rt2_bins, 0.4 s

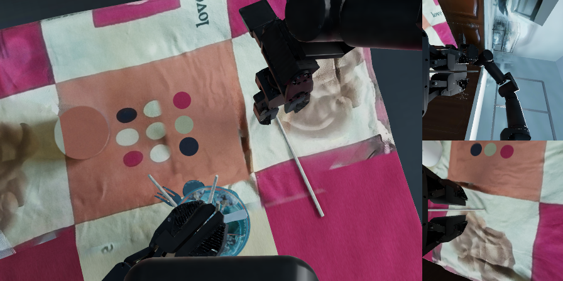R 369 -197 45, -13 -2 -99, 14 -99 0, 22. L 196 -17 357, 51 -86 10, -86 -49 14, 4. Camera 151 -6 1143, 18 -5 -98, -26 -97 0

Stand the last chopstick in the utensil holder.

0 127 128 122 128 128 128 183 129 128 113 128 128 128 255
